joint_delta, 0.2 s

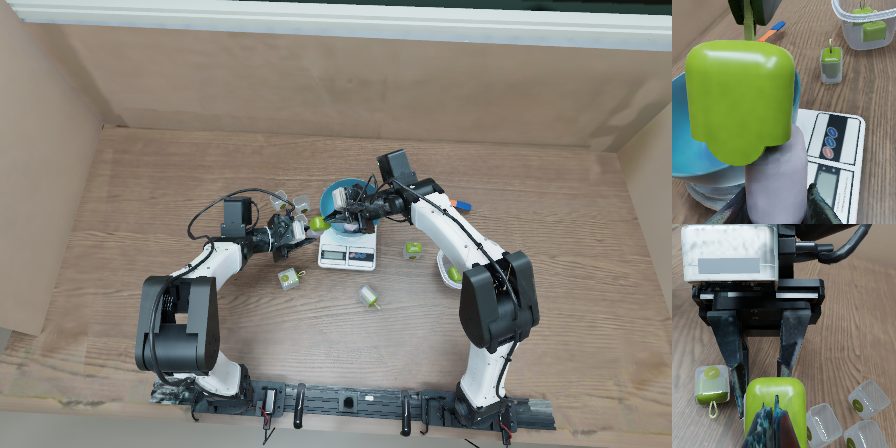R joints 25 115 90 -34 -62 -69, 362 70 211, -14 90 -41, 94 25 22, 3. L joints 3 97 47 -3 62 62, 355 118 139, 33 -87 -38, -94 -27 -21, 21. Camera -18 32 928, 46 3 -89, 5 -100 0

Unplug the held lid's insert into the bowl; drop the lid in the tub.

R473449535427479485497 L515531497499472504479
